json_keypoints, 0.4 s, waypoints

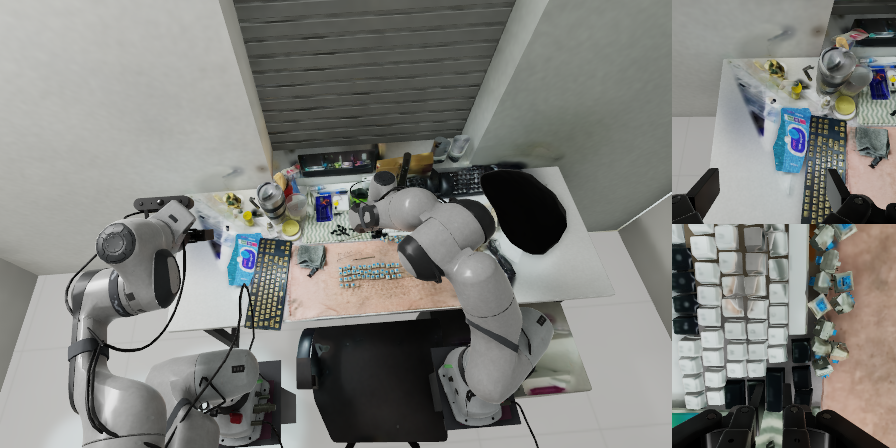R 553 -142 20, 0 0 -100, -100 4 0, 18. L 349 410 458, 48 1 -88, -1 -100 -1, 88. Camera -110 40 1320, 47 -2 -88, -7 -100 -2
{"right": {"points": [553.3, -141.8, 139.6, 571.8, -142.8, 19.6, 534.4, -141.2, 19.7]}, "left": {"points": [290.9, 409.7, 563.0, 348.4, 356.6, 457.3, 349.1, 464.4, 458.4]}}

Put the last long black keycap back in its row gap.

{"right": {"points": [540.7, -175.7, 231.7, 581.6, -178.1, 111.7, 499.7, -174.4, 111.8]}, "left": {"points": [290.9, 409.7, 563.0, 348.4, 356.5, 457.3, 349.1, 464.4, 458.4]}}
